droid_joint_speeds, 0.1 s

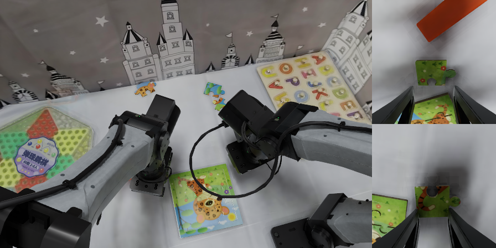R joints 31 76 37 -42 4 20, 200 -123 34, 19 3 -98, 18 -98 1, 38. L joints -35 90 50 -51 0 -99, 200 90 31, -2 1 -100, 90 -43 -2, 51. Camera 7 67 684, 43 -11 -90, -25 -97 0

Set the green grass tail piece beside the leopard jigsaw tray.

[0.00, 0.07, -0.10, 0.17, 0.00, 0.00, 0.73, 0.00, 0.00, 0.00, 0.00, 0.00, 0.00, 0.49]
